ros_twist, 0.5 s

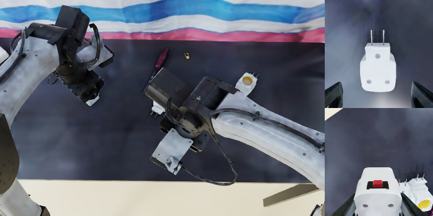R 217 -14 108, 8 14 -99, 50 85 15, 42. L 352 229 80, 9 -2 -100, -68 -73 -5, 71. Camera -7 13 855, 36 2 -93, 1 -100 -2

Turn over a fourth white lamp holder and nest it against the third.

right_twist: {linear: {x: 0.007, y: 0.008, z: -0.101}, angular: {x: -0.21, y: 0.16, z: 0.01}}
right_gripper: {position: 0.000}
left_twist: {linear: {x: 0.001, y: -0.001, z: -0.035}, angular: {x: 0.02, y: 0.09, z: 0.00}}
left_gripper: {position: 0.071}
